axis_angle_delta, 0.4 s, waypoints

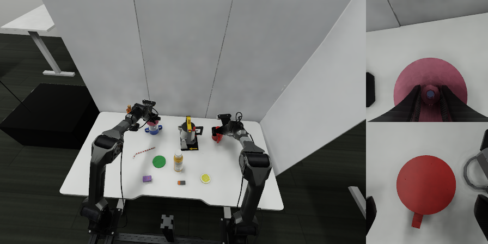R 515 -261 108, 49 12 -86, 24 -97 0, 100. L 544 182 135, 48 -7 -88, -14 -99 0, 19. Camera -116 -43 938, 63 3 -77, 8 -100 3

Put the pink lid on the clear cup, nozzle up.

right rotation: -0.05 0.50 -0.86 0.1; gripper: 10.0
left position: -0.1 0.1 -0.5; rotation: -0.13 0.61 0.78 0.4; gripper: 0.2
